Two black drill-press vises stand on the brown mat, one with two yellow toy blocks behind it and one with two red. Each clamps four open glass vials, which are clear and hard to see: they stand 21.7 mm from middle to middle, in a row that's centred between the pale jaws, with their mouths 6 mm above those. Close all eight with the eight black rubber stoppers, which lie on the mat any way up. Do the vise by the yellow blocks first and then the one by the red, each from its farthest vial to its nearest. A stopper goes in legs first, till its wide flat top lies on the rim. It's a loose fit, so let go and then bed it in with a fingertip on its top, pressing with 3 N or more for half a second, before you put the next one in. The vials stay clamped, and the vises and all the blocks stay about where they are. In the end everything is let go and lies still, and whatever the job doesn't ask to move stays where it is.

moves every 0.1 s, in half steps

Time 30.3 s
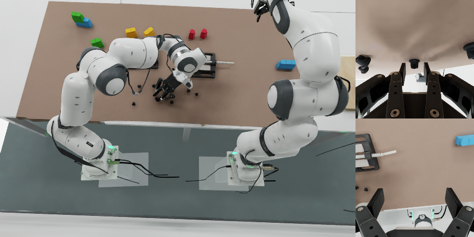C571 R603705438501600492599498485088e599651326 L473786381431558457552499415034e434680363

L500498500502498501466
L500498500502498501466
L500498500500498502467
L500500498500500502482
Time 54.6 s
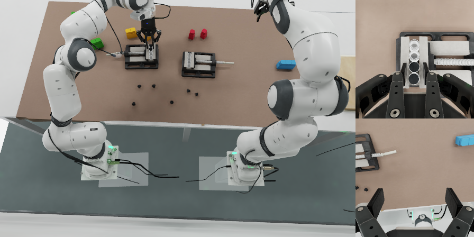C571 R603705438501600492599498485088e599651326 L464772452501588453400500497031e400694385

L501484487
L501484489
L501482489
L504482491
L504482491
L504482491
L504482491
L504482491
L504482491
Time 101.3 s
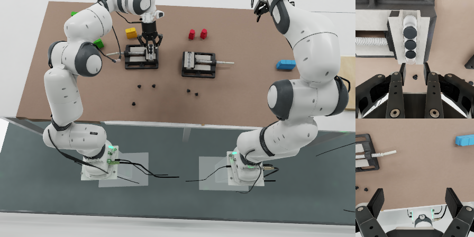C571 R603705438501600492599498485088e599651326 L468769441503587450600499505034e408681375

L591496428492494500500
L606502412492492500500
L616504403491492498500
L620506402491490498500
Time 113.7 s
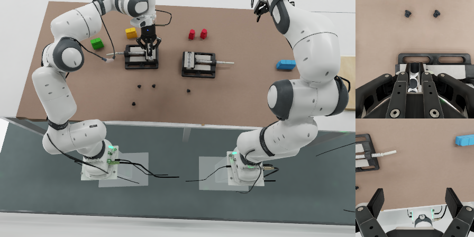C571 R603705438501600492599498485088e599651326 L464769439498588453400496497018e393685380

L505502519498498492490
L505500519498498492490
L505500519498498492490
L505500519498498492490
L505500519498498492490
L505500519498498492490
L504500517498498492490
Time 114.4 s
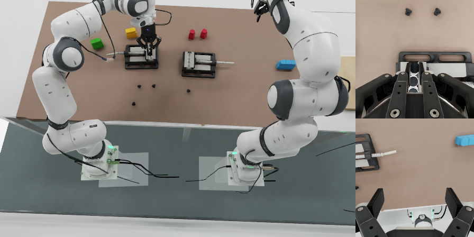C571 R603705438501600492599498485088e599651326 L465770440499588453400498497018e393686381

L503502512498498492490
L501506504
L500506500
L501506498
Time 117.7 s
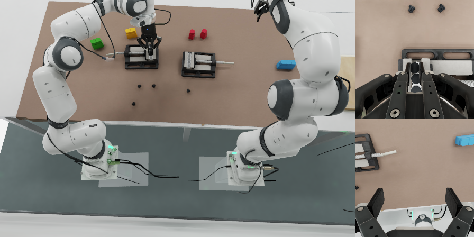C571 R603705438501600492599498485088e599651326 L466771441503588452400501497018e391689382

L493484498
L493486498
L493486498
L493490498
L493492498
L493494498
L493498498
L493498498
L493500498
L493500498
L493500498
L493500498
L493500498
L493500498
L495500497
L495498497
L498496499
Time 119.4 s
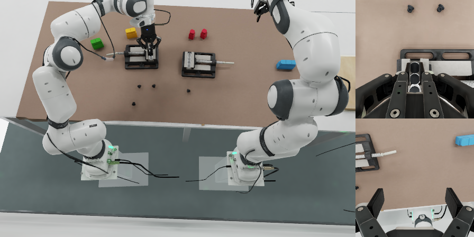C571 R603705438501600492599498485088e599651326 L465772441502588452400501496018e391689382

L498496499
L500496498
L500496498
L500496498
L500494498
L498494499
L498494499
L498496499
hold
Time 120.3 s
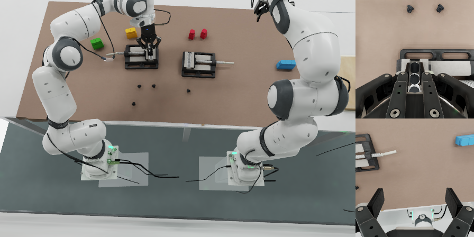C571 R603705438501600492599498485088e599651326 L465772441502588452400500497018e391688382

hold
L500500498
L501502498
L501504498
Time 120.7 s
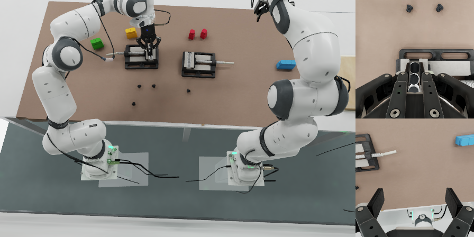C571 R603705438501600492599498485088e599651326 L465772441502588453400500497018e391688382

L501506498
L501506498
L502506500
L500506500
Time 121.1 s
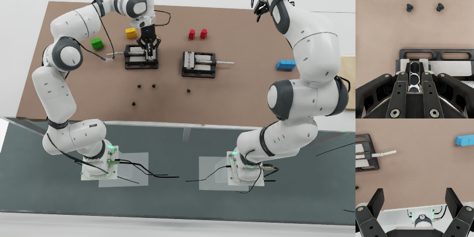C571 R603705438501600492599498485088e599651326 L465773441502588453400500496018e391688382

L500506500
hold
hold
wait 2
L500496500498500500514
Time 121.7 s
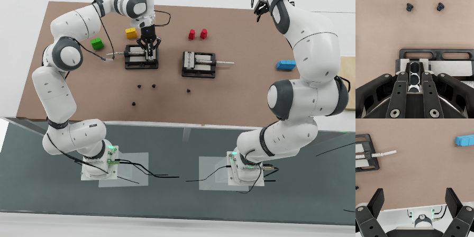C571 R603705438501600492599498485088e599651326 L465773441502588453400500496018e391688382

L500492500498500500513
L501484498498500500513
L501478498498500500506
L502474493
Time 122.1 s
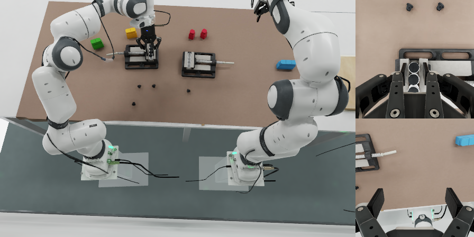C571 R603705438501600492599498485088e599651326 L465773441502588453400500496031e391688382

L504472491
L503478489
L503484489
L505488486
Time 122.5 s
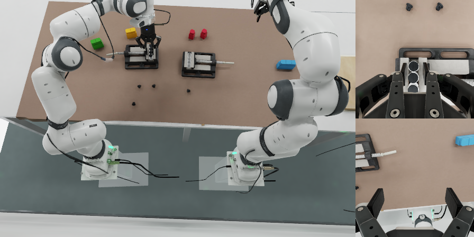C571 R603705438501600492599498485088e599651326 L464771441501589454400499496031e391687381

L505490486
L505488486
L505488486
L505488488
L505488488
L505488488
L505488488
L505488488
L505488488
L504490493
L503492497
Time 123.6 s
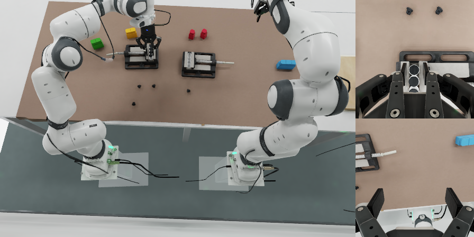C571 R603705438501600492599498485088e599651326 L465771440501588452400500497031e391687381

L502494500
L502494500
L502494500
L500496502
L500496502
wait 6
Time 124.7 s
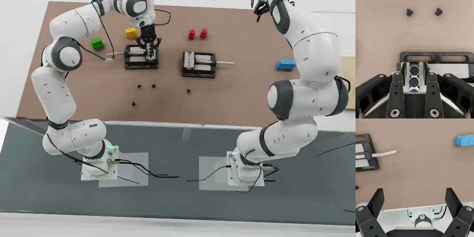C571 R603705438501600492599498485088e599651326 L465770440501588452400500497031e391687381

L500504502500500500474
L502508501500500500474
L502512501500500500475
L502516501500500500490
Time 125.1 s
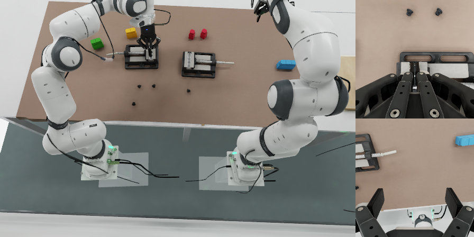C571 R603705438501600492599498485088e599651326 L465770440501588452400500497004e391687381

L502520501
L502524501
L502528501
L502530501
L504534501
L504536501
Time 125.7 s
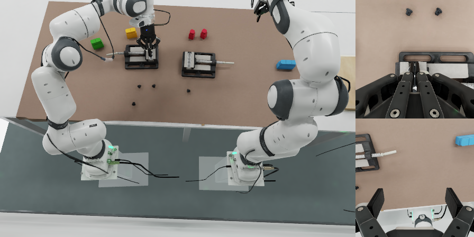C571 R603705438501600492599498485088e599651326 L464771440501588452400500496004e391687381

L506538500
L507538502
L507538504
L507538504
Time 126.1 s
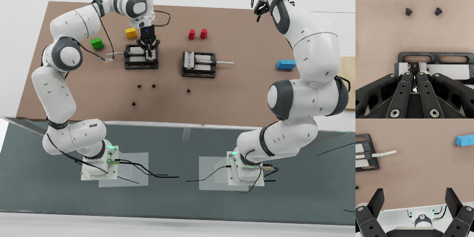C571 R603705438501600492599498485088e599651326 L464772439501587451400499496004e391687382

L507540504
L505544505
L505544505
L507544504
L507544504
L505544505
L507544504
L505544505
L505544505
L505544505
L507544504
L507544504
L505544505
L507544504
R500500500500500500460 L507532504504500499530
R500500500500500500460 L505520505504500499530
R500500500500500500460 L496494501505490503529
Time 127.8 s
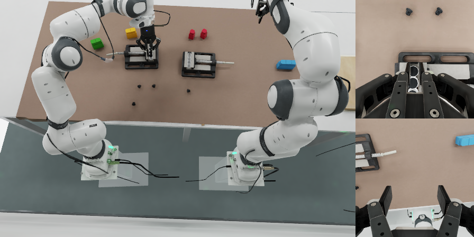C571 R603705438501600492599498485060e599651326 L464772439502587451400500496024e391687381

R500500500500500500466 L485470498506482509517
R500500500500500500482 L463432491509460520505
R500500500500500500489 L440402484512444530500
R484500496502502500500 L413384472515424544500
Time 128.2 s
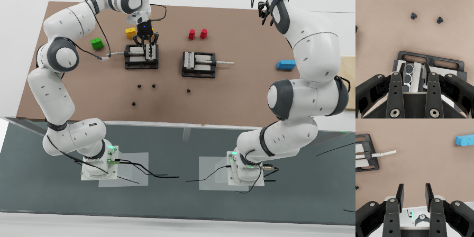C571 R603705438501600492599498485034e599651326 L461762440505588453403493476034e389681376

R469500493503502497500 L390380464517410551500
R436500483507506496500 L378382458518398557500
R407500474511510493500 L373388453518394557500
R374500459514512490500 L373404453520390555500
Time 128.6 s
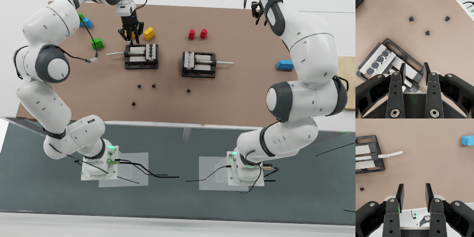C571 R593705438502600494599497483034e597651324 L446741436506592461430476432034e388664358

R355498448517514487500 L373418455519388553500
R347498439521516484500 L372442458519386551500
R349500439523516484500 L371458462520384549500
R355512439523518484500 L371476464521384544500
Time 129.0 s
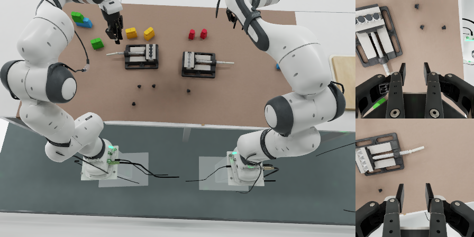C571 R567704432505600502597495476034e594650316 L430729430505595470484471406034e399654336

R358524445523518484500 L374488467523382542500
R362550450523518484500 L374502467522380538500
R361568454523516484500 L376510467521380536500
R361592456525516485500 L376514467522380530500
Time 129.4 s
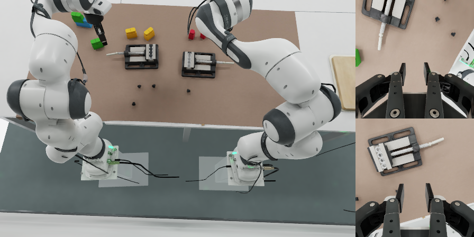C571 R542711424512599511594492468034e591650312 L414726426504598479544480413034e411652321

R359606457525516485500 L376516467521380528500
R358616459526516487500 L376514465522378523500
R353622464524516488500 L378514465522378521500
R347624472522516490500 L388516466521388519500
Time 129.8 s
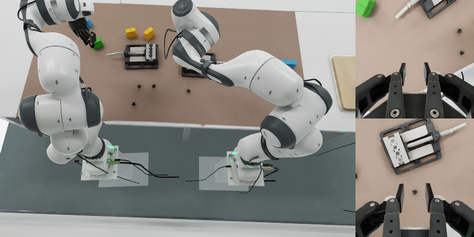C571 R520727415519596521591491460034e587650313 L397727422504599489588491453034e420654313

R341626476523516492500 L399518467518400516500
R336626479523514494500 L419522471516418513500
R330624480521514495500 L432526476513432511500
R324622482522514497500 L448524482511450510500
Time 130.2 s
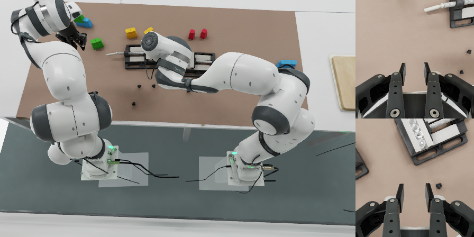C571 R497746408525592531588492453034e578654326 L386729419503600496600497491034e427657309

R319620483520516497500 L459522485510464508500
R320622481519516495500 L473518490508478506500
R320624481521518495500 L482514492506486507500
R334614486519516495500 L486512493505492505500
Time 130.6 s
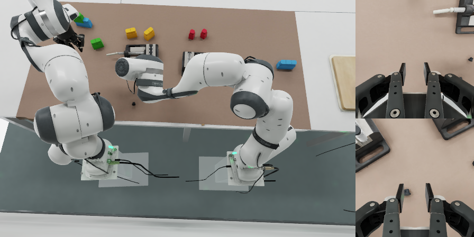C571 R472763402528588539585496448034e562666340 L384730418502600498600498501034e429657309

R350604492519516495500 L486508495503494505500
R378582499517514496500 L486508495503494505500
R401564506516512496500 L486508495503494505500
R429540512514510497500 L486508495503494505500
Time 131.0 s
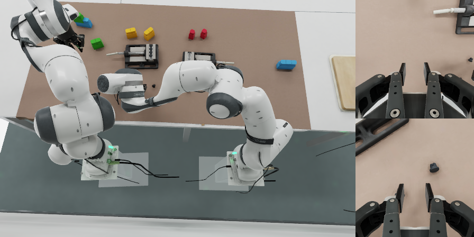C571 R455777398531585542583498444034e545682345 L384731418503600498600497502034e429657309

R448524513512508497500 L486506495503496505500
R467512516510506500500 L486506495503496505500
R482508517508506500500 L486506495503496505500
R492504516508504500500 L486506495503496505500
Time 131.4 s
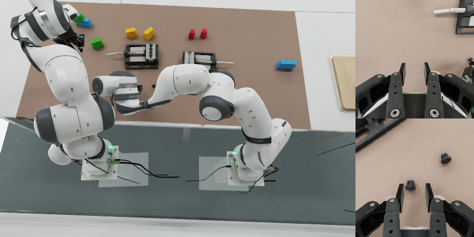C571 R450780398532584543582498442034e540688345 L384731418503600498600498502034e429658309

R495500514508504498500 L486506495503496505500
R495500512508504498500 L488506495503496505500
R495500512508502498500 L493504496503496505500
R494502510508502498500 L495502497
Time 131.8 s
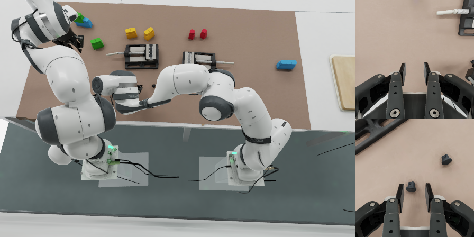C571 R450780399532584543581498442034e540688345 L382731418501600499600499504034e430658308

R496502509508502498500
R496502509508502498500
R496502509508502498500
R496502509508502498500
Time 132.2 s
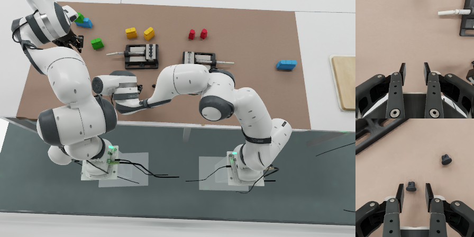C571 R450780399532584543581499442034e540688345 L382731418500600500600500504034e430658308

R496502509508502498500
R496504507508502498500
R495504505
R497502503
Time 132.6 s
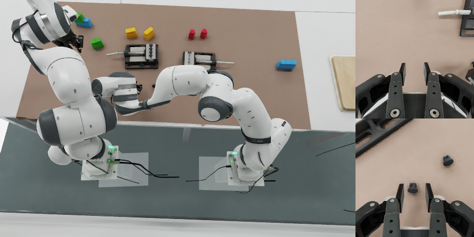C571 R450780399533583545581500441034e539689344 L382731418500600500600500505034e430658308

R499500504
R499498504
R499498504
R499498504
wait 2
R499506504
R499512504
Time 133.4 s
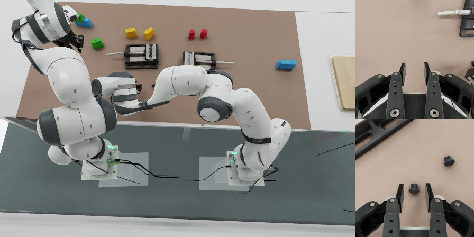C571 R449780400533582546581500441034e539690344 L382731418500600500600500505034e430658307

R499520502
R499526502
R496528501
R494528501
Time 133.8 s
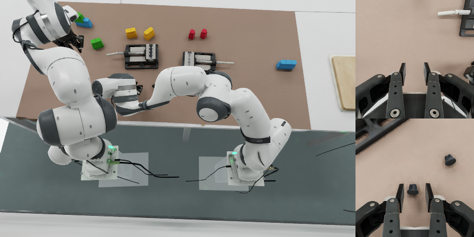C571 R450784400535582546581499441034e538691345 L382731418500600500600500504034e430658307

R492522502
R492518502
R492514502
R493510504
